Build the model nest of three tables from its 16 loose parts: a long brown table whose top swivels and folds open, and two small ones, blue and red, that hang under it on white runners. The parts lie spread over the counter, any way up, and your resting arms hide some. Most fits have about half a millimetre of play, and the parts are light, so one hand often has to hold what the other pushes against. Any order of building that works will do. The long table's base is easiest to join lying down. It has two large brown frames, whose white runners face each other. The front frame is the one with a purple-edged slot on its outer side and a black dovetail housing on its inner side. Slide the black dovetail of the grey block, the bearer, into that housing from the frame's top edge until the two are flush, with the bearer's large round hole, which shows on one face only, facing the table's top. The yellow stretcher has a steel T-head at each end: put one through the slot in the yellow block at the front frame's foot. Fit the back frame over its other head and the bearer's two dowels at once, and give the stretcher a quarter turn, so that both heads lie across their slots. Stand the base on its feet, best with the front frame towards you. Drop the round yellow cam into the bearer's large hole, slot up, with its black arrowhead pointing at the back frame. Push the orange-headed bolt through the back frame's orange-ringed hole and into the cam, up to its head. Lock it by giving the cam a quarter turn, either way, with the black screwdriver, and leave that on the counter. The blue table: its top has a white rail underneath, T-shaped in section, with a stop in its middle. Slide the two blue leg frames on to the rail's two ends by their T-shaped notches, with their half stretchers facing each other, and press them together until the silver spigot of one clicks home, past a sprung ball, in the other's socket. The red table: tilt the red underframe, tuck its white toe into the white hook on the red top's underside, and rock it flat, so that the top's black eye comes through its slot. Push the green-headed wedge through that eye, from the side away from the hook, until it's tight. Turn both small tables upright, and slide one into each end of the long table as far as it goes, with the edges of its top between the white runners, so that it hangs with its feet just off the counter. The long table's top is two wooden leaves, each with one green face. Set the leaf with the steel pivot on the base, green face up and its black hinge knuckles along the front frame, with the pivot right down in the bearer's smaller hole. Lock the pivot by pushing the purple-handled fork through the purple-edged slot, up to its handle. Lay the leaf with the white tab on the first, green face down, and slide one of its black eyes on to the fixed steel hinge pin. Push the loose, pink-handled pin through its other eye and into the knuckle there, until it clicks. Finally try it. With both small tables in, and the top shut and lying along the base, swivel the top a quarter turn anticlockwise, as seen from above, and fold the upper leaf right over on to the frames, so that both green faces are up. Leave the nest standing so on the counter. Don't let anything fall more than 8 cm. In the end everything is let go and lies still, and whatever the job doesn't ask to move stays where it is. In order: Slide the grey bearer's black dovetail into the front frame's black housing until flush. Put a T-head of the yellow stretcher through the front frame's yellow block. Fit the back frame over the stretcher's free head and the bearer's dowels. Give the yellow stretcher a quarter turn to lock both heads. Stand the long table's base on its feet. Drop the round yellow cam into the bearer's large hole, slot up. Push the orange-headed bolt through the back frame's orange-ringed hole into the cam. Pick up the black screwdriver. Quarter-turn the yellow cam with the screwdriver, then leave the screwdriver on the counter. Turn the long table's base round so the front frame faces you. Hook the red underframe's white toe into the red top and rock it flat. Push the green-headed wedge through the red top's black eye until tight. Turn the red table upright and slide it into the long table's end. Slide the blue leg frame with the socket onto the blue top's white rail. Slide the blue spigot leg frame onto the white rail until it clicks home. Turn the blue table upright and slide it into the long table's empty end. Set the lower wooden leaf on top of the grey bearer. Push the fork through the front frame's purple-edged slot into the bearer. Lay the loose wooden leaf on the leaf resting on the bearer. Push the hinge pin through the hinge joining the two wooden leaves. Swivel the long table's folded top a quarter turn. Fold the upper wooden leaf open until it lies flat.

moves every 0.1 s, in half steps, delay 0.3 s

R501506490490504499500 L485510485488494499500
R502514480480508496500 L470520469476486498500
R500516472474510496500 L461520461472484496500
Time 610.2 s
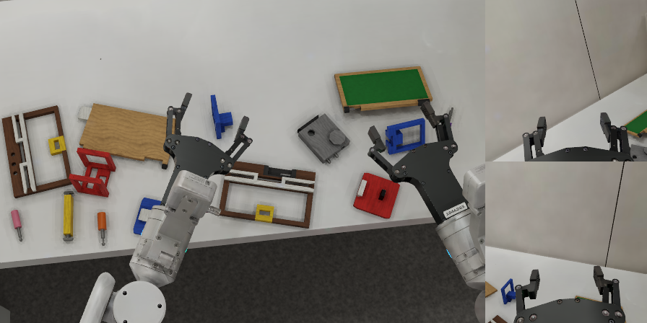C567 R558698345458495591591492541071e613707209 L498694348534492594592523468071e449705211

R500518470472512496500 L463520459474486496500
R501514468472512496500 L457522456472484498500
R499514468470512498500 L456526454468482497500
R498514470470512498500 L457520456470482496500
R498514470472512498500 L461518459472484496500
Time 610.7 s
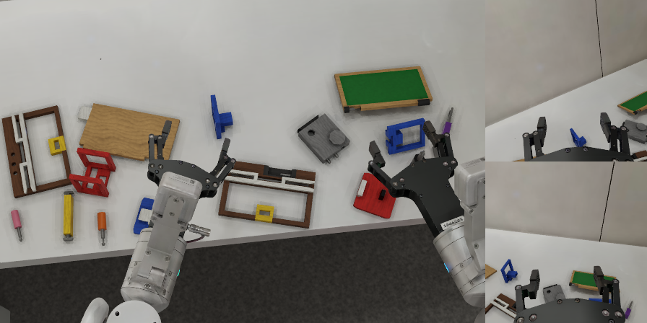C567 R559703340467516593594496534071e611708205 L491699340523513597596514475071e448706204

R496510474476510496500 L463518461474484496500
R496508476478508498500 L463518461474484496500
R496508474476510498500 L461522457470482496500
R498510474474512498500 L459520457470482496500
R495502486484506501500 L476508476482490497500
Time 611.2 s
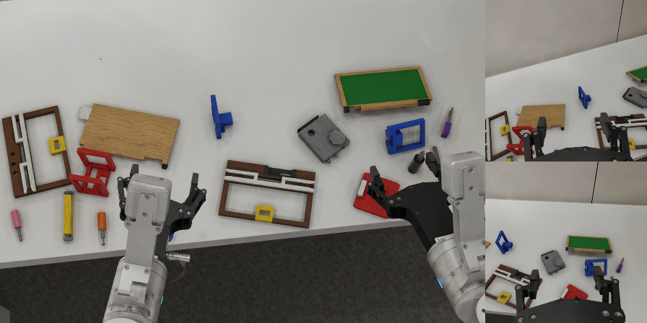C567 R559708332478541588597500524071e604710205 L480705329509538592599506488071e451707199

R495502488486506499500e474502520 L478508480486490497500
R501508482480510496500e498500530 L474512476482488497500e515504509
R495502484484506499500 L480508478484490497500e479494512
R503500490490504495500 L479504484488492499500
R505504492490504495500 L479506484490494501500
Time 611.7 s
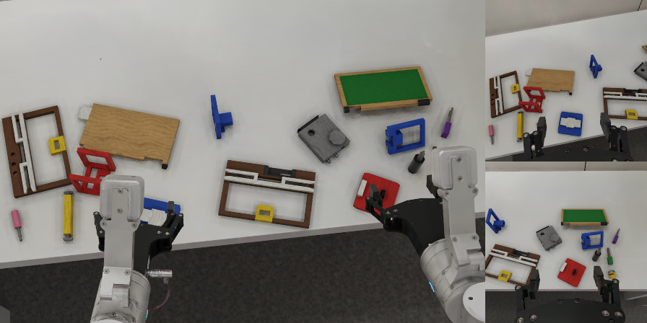C567 R559712326486559580599501516071e595712208 L473711320500558582600502499071e457709199

R500504494492502497500 L485504487490496501500
R502502496494502498500 L489504489492496501500e467486509
R500504494494502498500 L487502493494496502500
R500502494494502498500 L489506491494496500500
R500504494494502498500 L489504491494496500500
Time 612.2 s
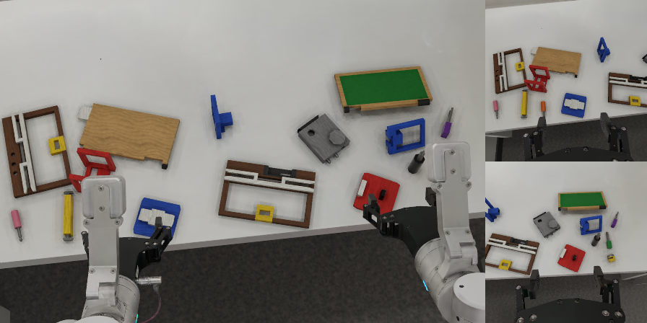C567 R559713323490567574599502512071e598711215 L468713316496567575600500505071e451707201

R500502496494502498500 L491504493494496500500e477490508
L492500497e479490506
L496500500
hold
hold
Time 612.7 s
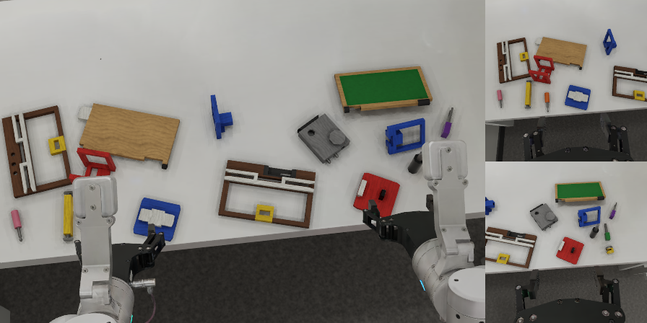C567 R560714321493571570600501509071e599710218 L466714313494570571600500509071e447706202

R492522521498492500500
R487542541498484500500
R494548554500482496500e592460556
R501530536500490496500e576464546
R507528539500490496500
R492538546500484498500
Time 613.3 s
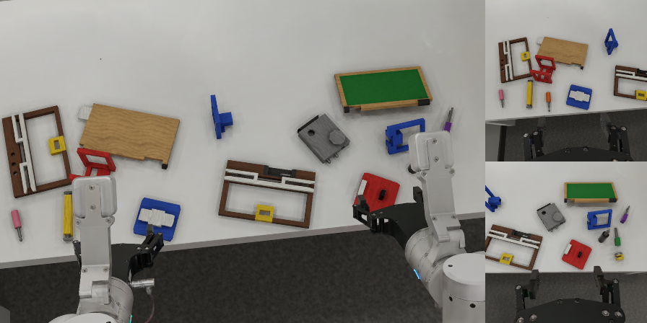C567 R556720326486572568598502518071e605708223 L466714313494571571600500509071e446705203

R494548554500482498500
R497528536500490498500e535464541
R501526538500490498500e531462541
R492536550502484498500
R495544556502484498500
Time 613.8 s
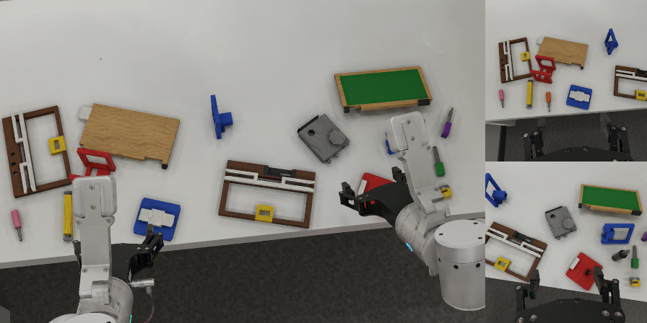C567 R553730336477572565595502531071e618699233 L466714313494571571600500509071e446705203

R495526536500490498500
R497526538500490498500
R486538547502482500500
R488542551502482500500
R493524540502490500500
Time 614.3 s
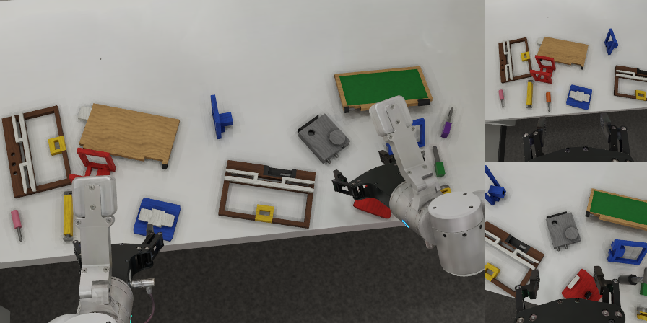C567 R551739346470572562590501543071e621692243 L466714313494571571600500509071e446705203

R493518534502492500500
R490522529502490500500
R492520527500492500500
R492514523500494500500
R492508519502494500500
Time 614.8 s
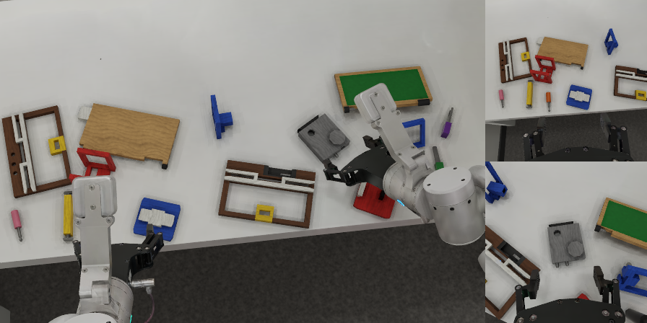C567 R548748355462572558584501554071e618688250 L466714313494571571600500509071e446705203

R493508515
R495508514502496502500
R493506511
R497508512500498500500
R493506513500496500500
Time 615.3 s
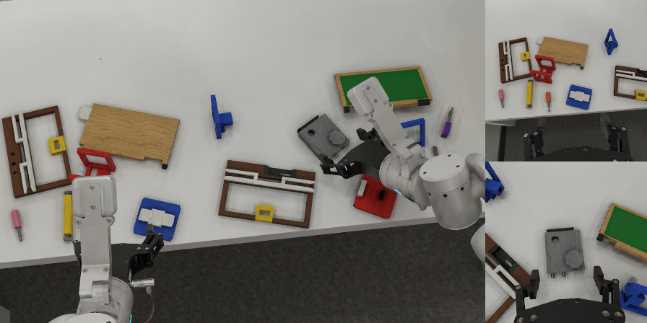C567 R547752360459572556581501558071e614686255 L466714313494571571600500509071e446705203

R495502510
R496498506
R496498502
R496498502
R498498502
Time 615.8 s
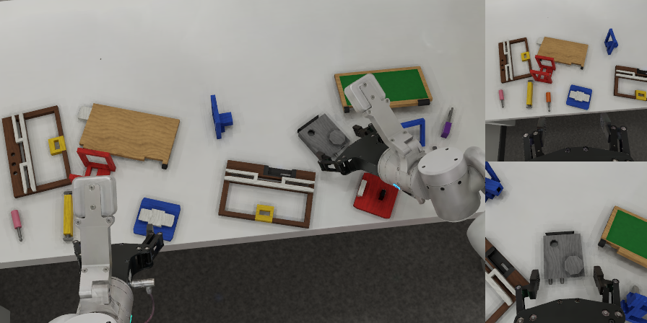C567 R547754362457572555580501560071e612685257 L466714313494571571600500509071e446705203

R498498502
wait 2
R493508507
R487516515
R485516513
R487512511
R491510509
R491508509
R491508507
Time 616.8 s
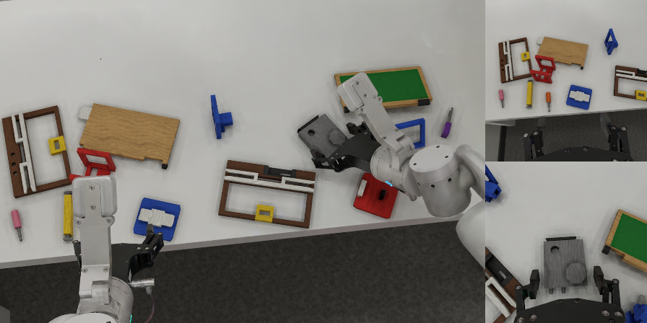C567 R544757364457571555580501560071e608685259 L466714313494571571600500509071e446705203

R491508507
R494508505
R496506506
R498504504502500500460
R498500502502500500460
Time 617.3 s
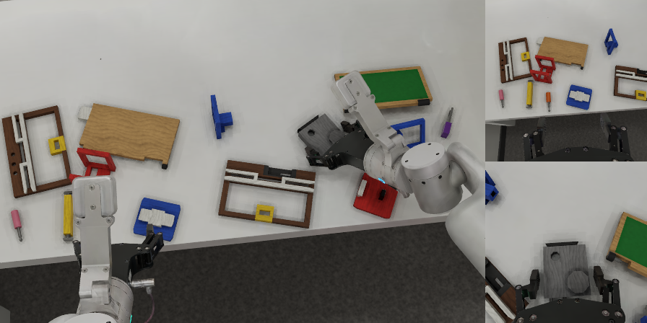C567 R543759366457572555580501560071e603685260 L466714313494571571600500509071e446705203

R500502498500500500460
R500502498500500500460
R500502498500500500460
R500502498500500500460
hold
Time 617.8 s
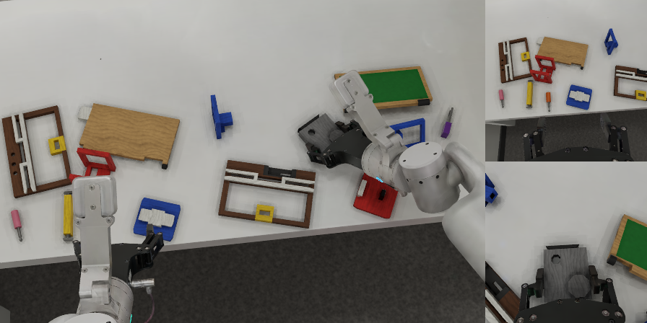C567 R542760367457571556580500561058e602685261 L466714313494571571600500509071e446705203

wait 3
R496472496505494492490
R491442491509488485490
R492452497507492491490 Le467482505
R494472502511488487490 Le455476506
R492482499514482477490 L494500500
R486478499516480473490
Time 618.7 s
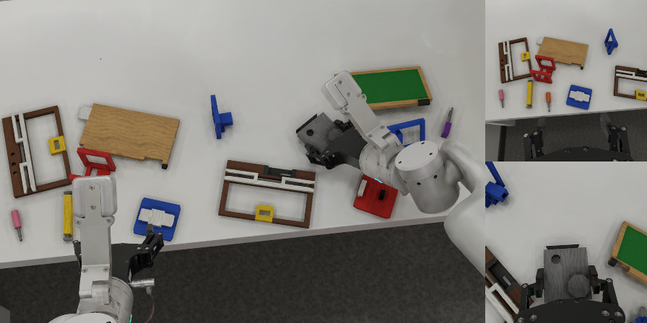C567 R541754365459572556577494564058e606684260 L466714313494571571600500509071e446705203

R488478501518480473490 Le459474507
R488482499516478473490 Le445464508
R490484499514478471490 L492500499
R488484501514478471490
R488486501514478471490 Le459468509
